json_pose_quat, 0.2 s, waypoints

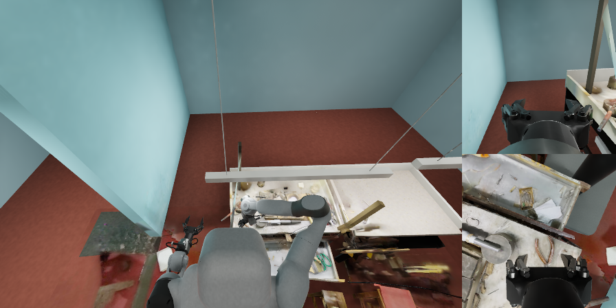R 394 -118 60, 1 0 -100, -38 92 0, 73. L 419 216 165, 95 -15 -26, -16 -99 1, 89. Camera -40 -42 1300, 66 1 -75, -1 -100 -3
{"right": {"position": [0.394, -0.118, 0.060], "rotation": [0.003, -0.195, 0.981, 0.000], "gripper": 0.073}, "left": {"position": [0.419, 0.216, 0.165], "rotation": [0.050, 0.791, -0.060, 0.606], "gripper": 0.089}}

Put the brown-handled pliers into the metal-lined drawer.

{"right": {"position": [0.392, -0.116, 0.044], "rotation": [-0.001, -0.182, 0.983, 0.005], "gripper": 0.070}}
